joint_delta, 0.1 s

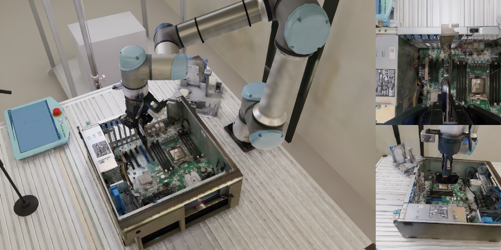R joints 65 -96 115 -112 -89 -114, 452 -69 214, 3 0 -100, -100 5 -3, 15. Camera 739 745 1147, -35 -59 -73, -86 51 0

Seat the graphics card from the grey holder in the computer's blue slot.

R482568587348501482486
